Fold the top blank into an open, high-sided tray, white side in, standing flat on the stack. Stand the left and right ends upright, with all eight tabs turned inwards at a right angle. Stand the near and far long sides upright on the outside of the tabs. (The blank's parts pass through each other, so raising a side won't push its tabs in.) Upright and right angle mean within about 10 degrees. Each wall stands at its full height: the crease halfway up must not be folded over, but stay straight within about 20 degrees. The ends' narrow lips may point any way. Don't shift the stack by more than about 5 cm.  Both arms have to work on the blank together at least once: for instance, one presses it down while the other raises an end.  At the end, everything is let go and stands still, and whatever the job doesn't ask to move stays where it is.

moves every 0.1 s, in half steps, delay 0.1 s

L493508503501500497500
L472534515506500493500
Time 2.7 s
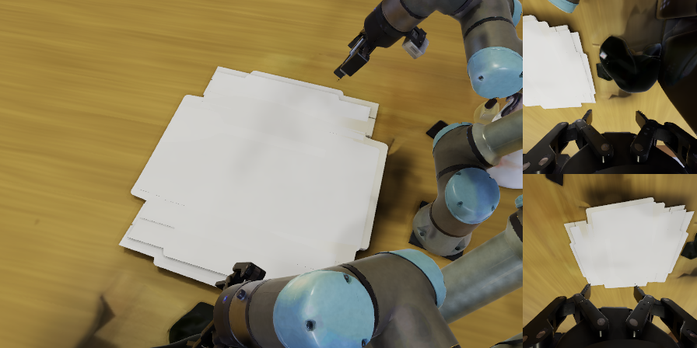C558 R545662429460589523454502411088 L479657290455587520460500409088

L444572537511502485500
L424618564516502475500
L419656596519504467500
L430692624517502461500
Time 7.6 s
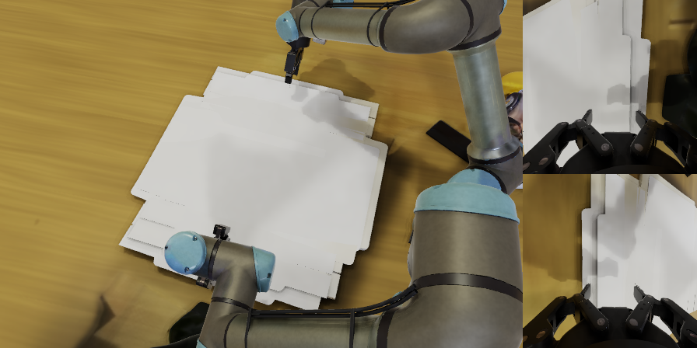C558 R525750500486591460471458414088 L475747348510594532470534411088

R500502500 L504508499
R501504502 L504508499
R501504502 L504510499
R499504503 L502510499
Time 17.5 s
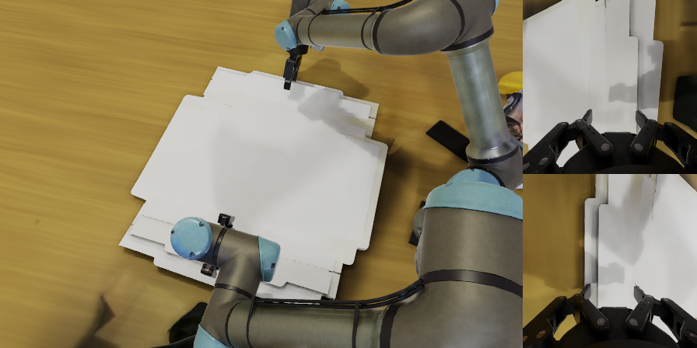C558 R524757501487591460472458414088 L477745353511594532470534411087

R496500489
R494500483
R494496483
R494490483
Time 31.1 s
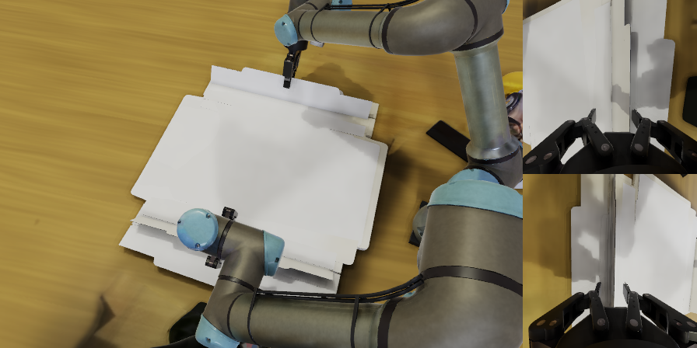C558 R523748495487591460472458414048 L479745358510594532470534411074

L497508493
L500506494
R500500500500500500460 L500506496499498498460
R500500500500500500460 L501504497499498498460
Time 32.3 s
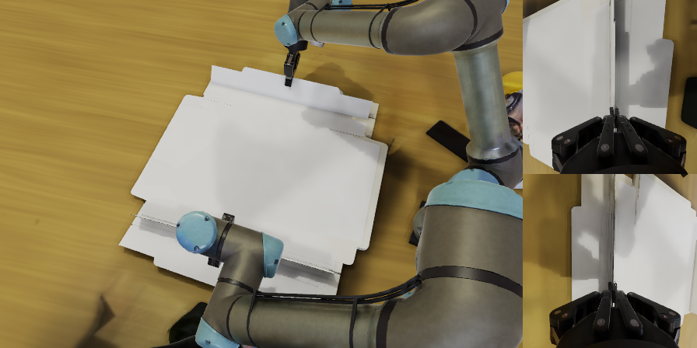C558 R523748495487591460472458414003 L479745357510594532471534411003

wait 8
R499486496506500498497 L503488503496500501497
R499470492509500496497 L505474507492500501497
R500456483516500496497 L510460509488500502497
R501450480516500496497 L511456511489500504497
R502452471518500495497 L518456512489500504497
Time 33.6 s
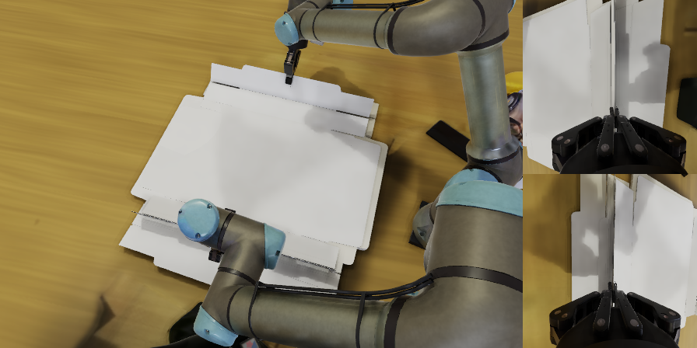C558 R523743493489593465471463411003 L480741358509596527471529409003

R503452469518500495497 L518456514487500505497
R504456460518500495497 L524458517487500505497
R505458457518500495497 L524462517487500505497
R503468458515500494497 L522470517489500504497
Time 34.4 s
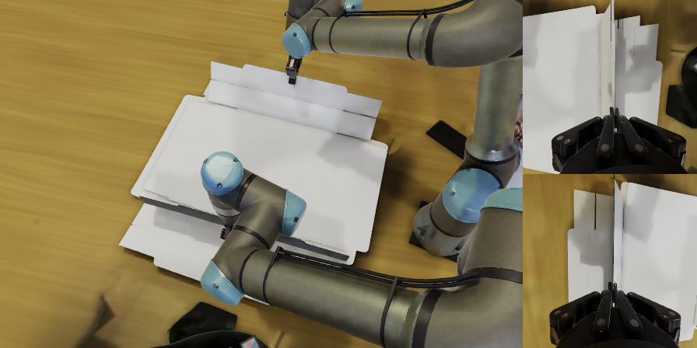C558 R525732482494598483470482406003 L487731363504599513469514406003

R499486475507500497497 L512488515494500502497
R500484468509500496497 L515484518493500503497
R498486468510500498497 L515488518493500503497
R496488467512500498497 L516490519493500503497
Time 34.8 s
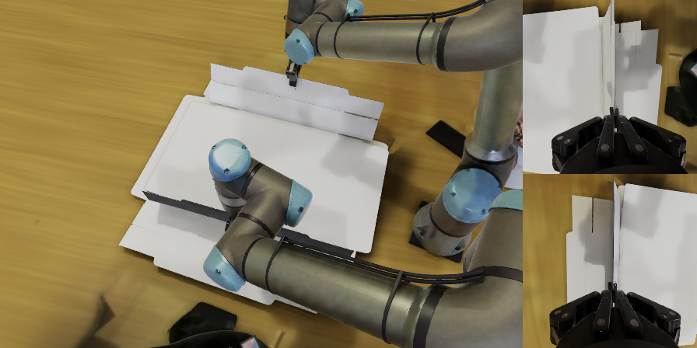C558 R525729477496599488469487406003 L489728365503600509469510405003

R495490472508500499497 L514492518494500502497
R495490472509500496497 L512492519494500500497
R497490471509500496497 L512494519492500501497
R495490470510500498497 L512494521493500503497
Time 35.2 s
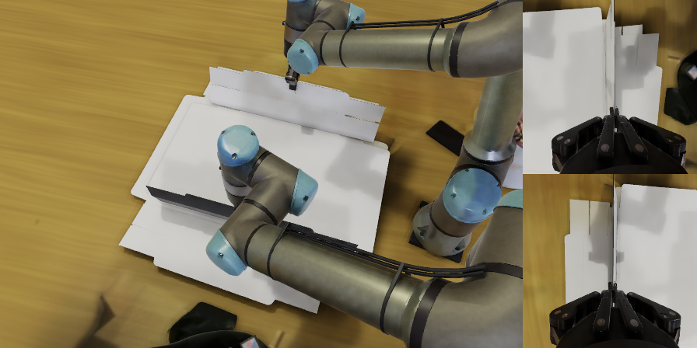C558 R524728473498600493469492405003 L491727367502600506469506405003

R494492474508500499497 L512496521494500502497
R494496479506500500497 L509496518496500501497
R495496482506500498497 L506498517496500501497
R496496489 L504500509
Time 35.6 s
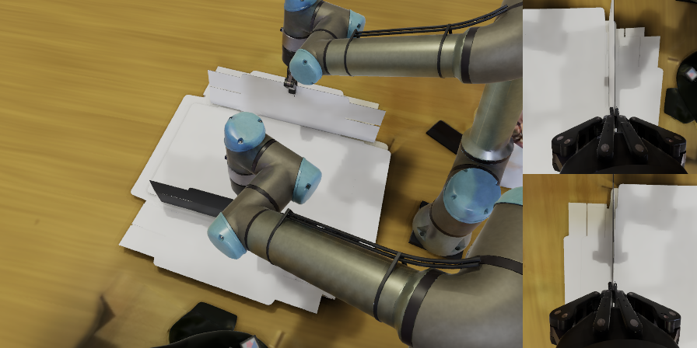C558 R524727468499600499469499405003 L493726371500600501469501405003

R498496494 L502500506
R499498498500498500516 L501500502500500500516
R499498498500498500516 L501498502499500498516
R499498498500500500516 L501498502499500498516
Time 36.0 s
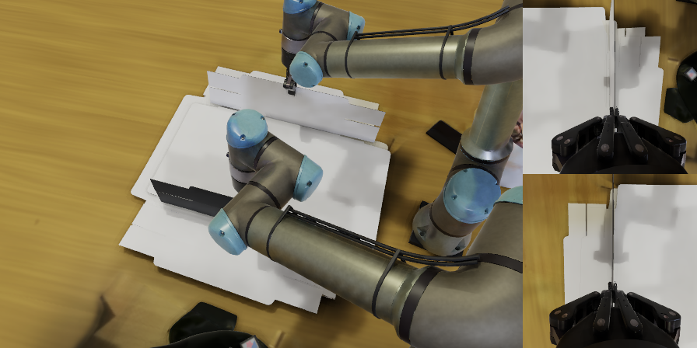C558 R523727467500600500469500405003 L493726372499600500469500405003

R499498498500500500506 L501500502500500500505
hold
hold
hold
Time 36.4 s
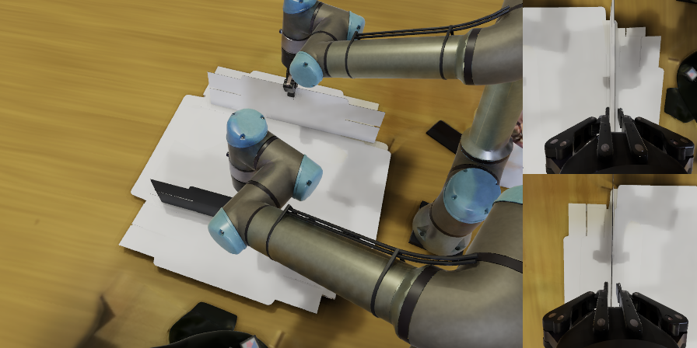C558 R523727467500600500469500405019 L493726372499600500469500405019

hold
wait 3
R500474500 L500474500
R500450500 L500448500
R500416500 L500414500
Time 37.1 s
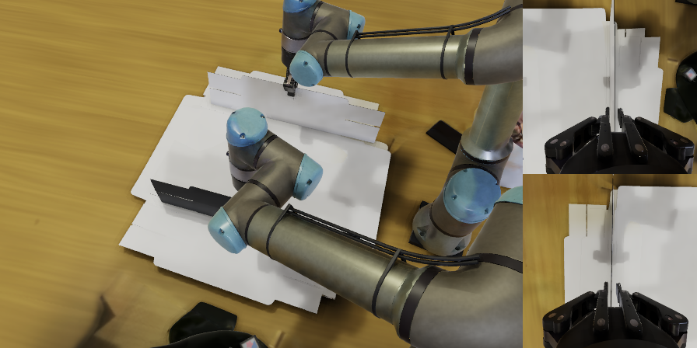C558 R523725467500600500469500405019 L493724372500600500469500405019

R500404500 L500404500
R500422500501500502481 L500422500500500500480
R500452500500500500481 L500452500500500500480
R500484500500500500481 L502484499499500498482
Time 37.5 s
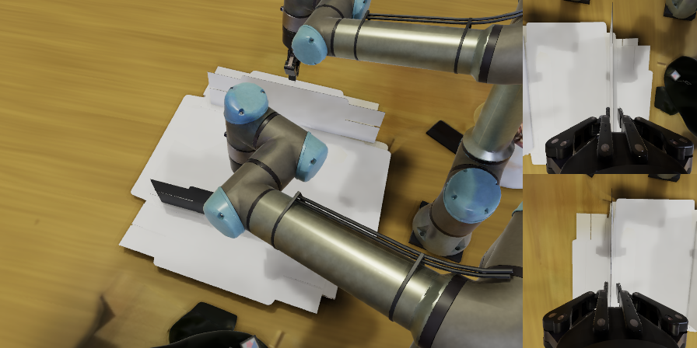C558 R523710467500600500469500405019 L493710372499600500469500405018

R500492500500500500495 L500494500
hold
hold
hold
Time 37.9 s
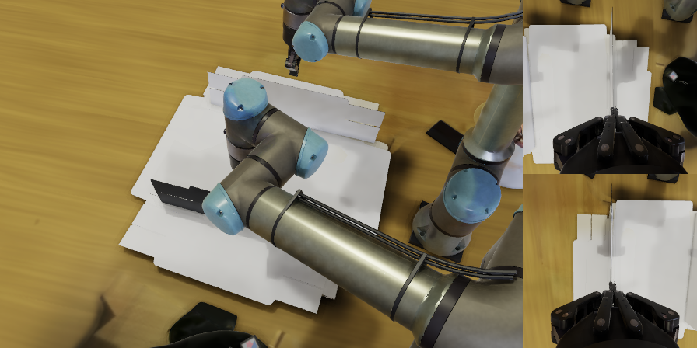C558 R523708467499600500469500405000 L493707372500600500469500405000

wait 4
L484502504
L438508518
L377520532499500496500
L323538541497500493500
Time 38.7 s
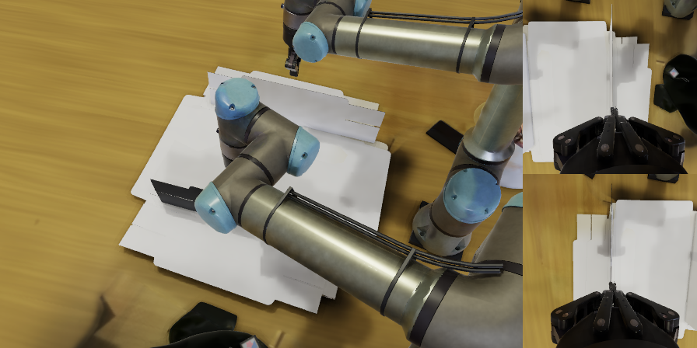C558 R523708467500600500469500405000 L490708373500600500469500405000

L291560536496500491500
L282578524496500491500
L298588510497500493500
L337584499499500492500
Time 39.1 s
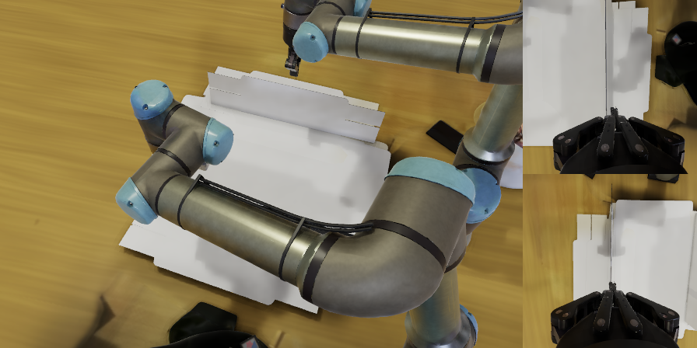C558 R523708467500600500469500405000 L450719380506600498469500405000

L395562494
L454530497
L490508497
hold
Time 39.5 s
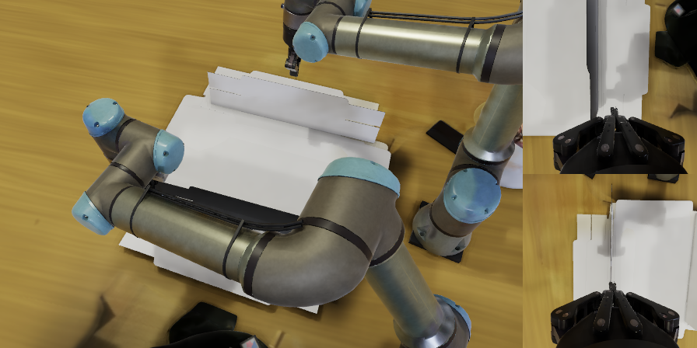C558 R523708467500600500469500405000 L432729379508600498469500405000

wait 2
R514506503
R550518508
R605538511501500504500
R654554509500502506500
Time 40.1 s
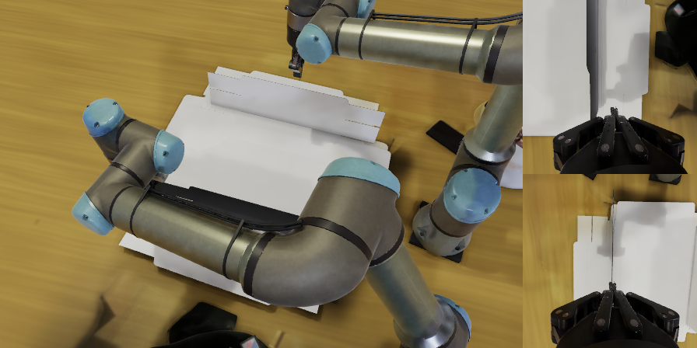C558 R526710467500600500470500405000 L433729379508600498469500405000

R686570499501502508500
R697578484501500508500
R695582467503500507500
R673578459503500507500
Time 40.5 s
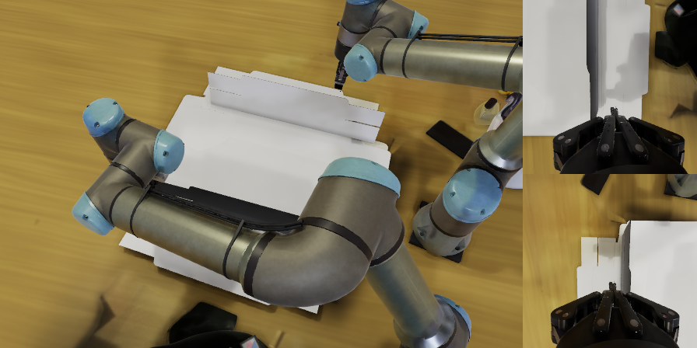C558 R561723467495600501469499405000 L433729379508600498469500405000

R637564460504500505500
R587542471
R539518485
R510504498
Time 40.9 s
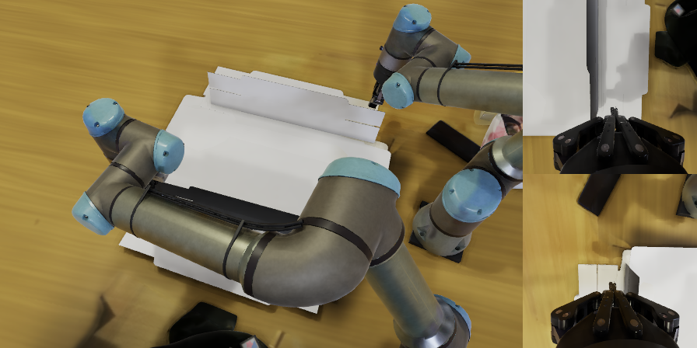C558 R583734460492600502470500405000 L433729379508600498469500405000

hold
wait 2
R502506499 L501512502
R499512498501502502500 L501524504
R500518496 L502534506499500498500
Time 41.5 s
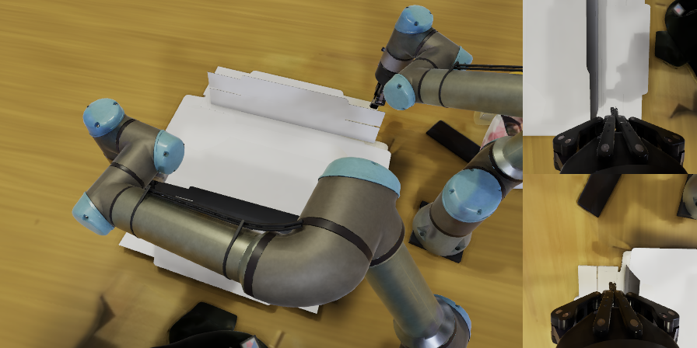C558 R584735460492600503470500405000 L432730379508600498469500405000

R498518494 L502538506
R498518494501500502500 L503538507
R498518494 L503538507499500498500
R498518494 L505538509
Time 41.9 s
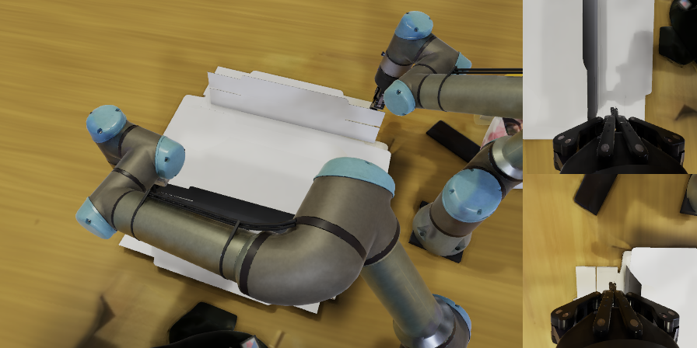C558 R584738459491600504469500405000 L432735380509600497469500405000

R499512496 L505528507
R496516489499500503500 L507524512499500496500
R494520483 L509524518
R491526478500500504500 L511528524498500494500
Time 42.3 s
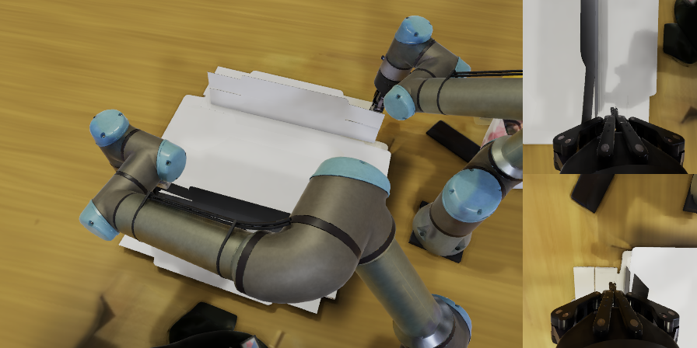C558 R584740458490599504469500405000 L433740381510599497469500405000

R488516475501500504500 L513520527
R487508471502500506500 L514512531498500494500
R484502470 L517506534498502494500
R484502470502500506500 L517506532497502493500
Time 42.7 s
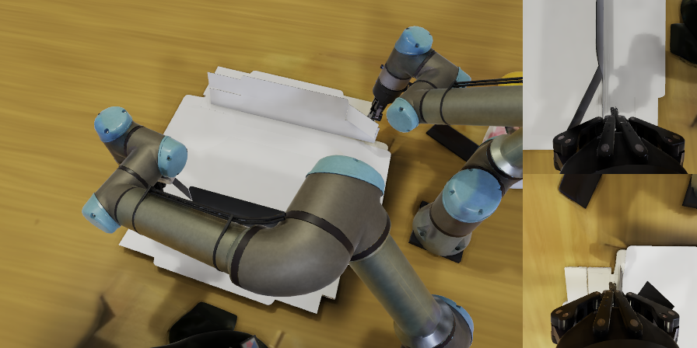C558 R582743454488599504469500405000 L435742385512599496470500405000

R488502479 L513506523
R488500479502500506500 L513506523500500496500
R488500479 L514504525500500496500
R484500470500500506500 L517504532500500494500
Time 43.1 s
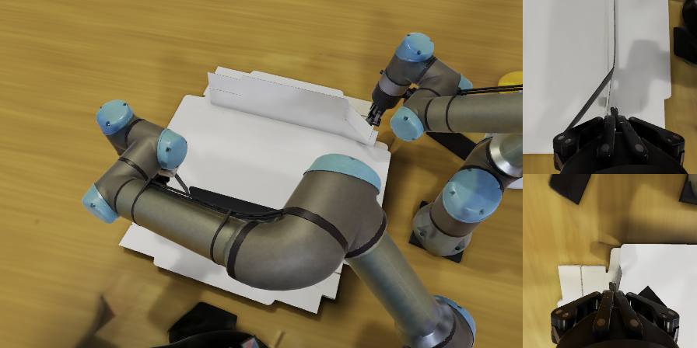C558 R579744449485599505469500405000 L437743389515599495469500405000

R485498473 L516504530498500494500
R483498472500500506500 L520504529498500494500
R481498473502498506500 L522504528498500494500
R480500471503500507500 L522504530498500494500
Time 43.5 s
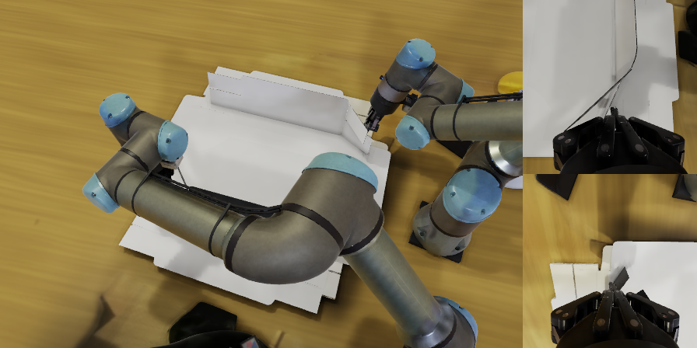C558 R577743445482598506469500405000 L440743394518598494469500405000

R480500476502500506500 L520504529498500494500
R478500476502500506500 L523504527498500494500
R477500479 L525504525499500492500
R476500477502500506500 L529504525499500492500
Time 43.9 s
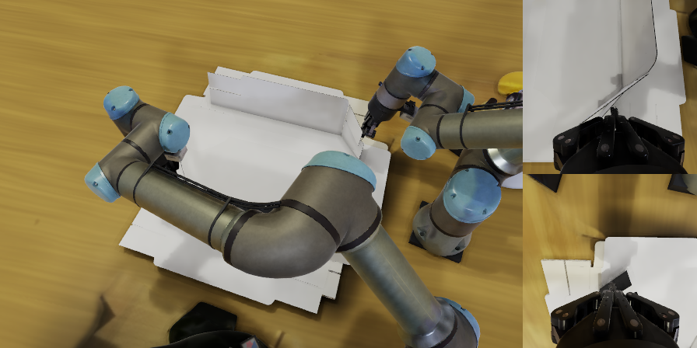C558 R573743440478597507469500405000 L443743399522597493469500405000

R478500481 L524504523498500494500
R476500482502500506500 L528504521498500494500
R474500482502500506500 L527504520498500494500
R472500483503500507500 L531504520497502493500
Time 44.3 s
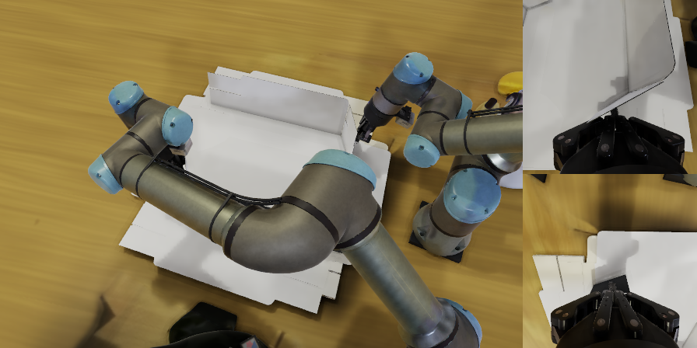C558 R569743437475597508469500405000 L448743402525596492470500405000

R478500487 L525504516
R477498490502500506500 L527504513498500494500
R473500491502500506500 L528504511499500492500
R473500491501500508500 L532502511499500492500
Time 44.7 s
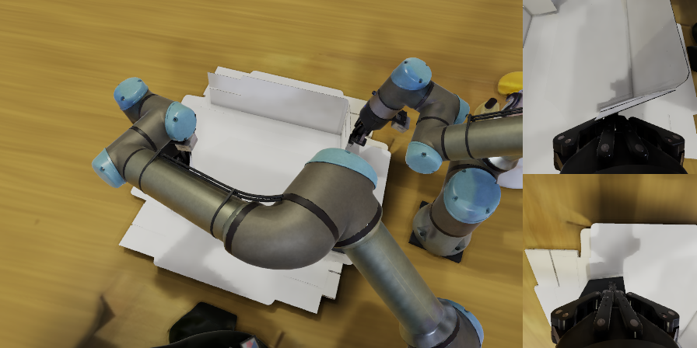C558 R565743435472596509469500405000 L451743404528596490469499405000

R474502495500500506500 L529502508498500494500
R473500497502500506500 L531504503498500494500
R477502500 L526500501
R484500502 L519500499
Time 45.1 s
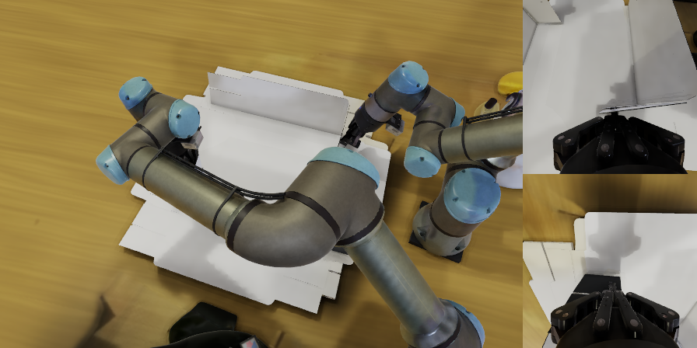C558 R559743434468594511469500405000 L457743405532594489469500405000

R494502502 L509500501
R496498501 L505500502
R506488498499500498500 L496488506501500502500
R515478494499500496500 L488478509501500504500
